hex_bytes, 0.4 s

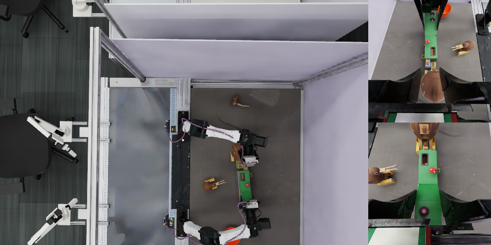R 332 1881 -413, -6 52 85, 100 -1 8, 64. L 318 1799 -190, 6 45 -89, -100 -1 -8, 48. Camera 2009, -3 100 2, 100 3 0

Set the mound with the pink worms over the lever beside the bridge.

78D803846800800800BEF800800800800800800756
